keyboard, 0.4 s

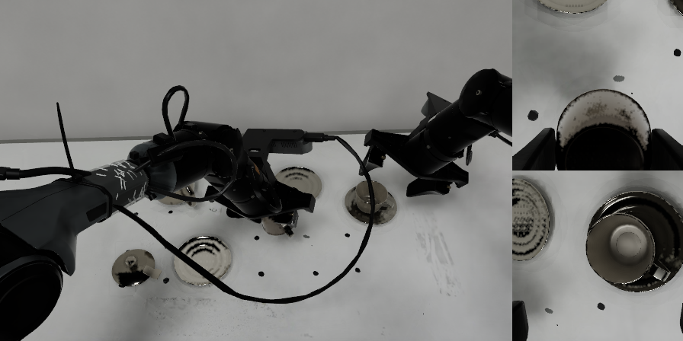R 202 508 463, -34 90 29, 90 40 -17, 83. L 19 530 406, 36 90 22, 89 -27 -36, 53. Camera 620, -1 72 69, 100 2 0

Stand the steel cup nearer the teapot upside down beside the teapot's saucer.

R> d36 f8 w3 i10 q10 l15 L> d4 f45 s14 k1 q1 j12 x40
